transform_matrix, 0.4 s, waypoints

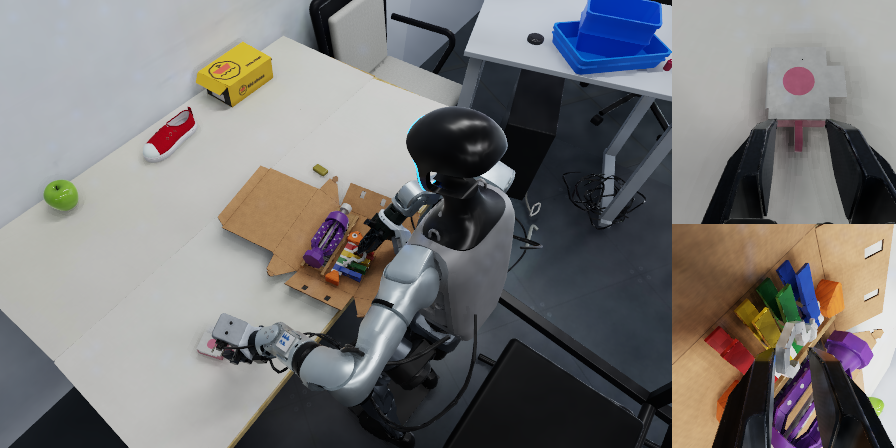R 173 17 49, 23 66 -72, 23 68 69, 20. L 253 373 34, 68 28 -68, 39 -92 1, 31. Camera -145 516 958, 37 -46 -81, -78 -63 0
right matrix: -0.945 0.234 0.226 0.173 0.326 0.682 0.655 0.017 -0.001 0.693 -0.721 0.049; gripper: 0.020
left matrix: 0.625 0.387 0.678 0.253 0.270 -0.922 0.278 0.373 0.733 0.009 -0.681 0.034; gripper: 0.031

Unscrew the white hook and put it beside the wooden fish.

right matrix: -0.947 0.232 0.221 0.169 0.321 0.678 0.662 0.003 0.004 0.698 -0.717 0.054
left matrix: 0.635 0.384 0.670 0.252 0.268 -0.923 0.275 0.375 0.725 0.005 -0.689 0.017; gripper: 0.030
